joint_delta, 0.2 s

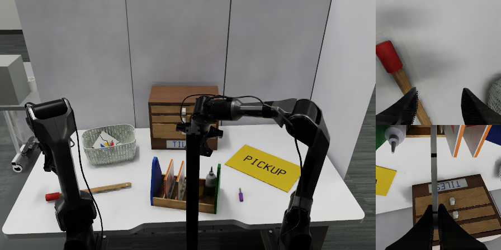R joints 64 91 -73 -34 62 -95, 253 -37 234, 56 4 -83, 13 98 13, 4. L joints 30 97 -57 -15 46 -39, 296 443 100, 20 -5 -98, 97 -11 20, 46. Camera -657 28 870, 84 -3 -54, -4 -100 0

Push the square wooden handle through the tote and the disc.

R528539496496533500496 L540515507522503453499
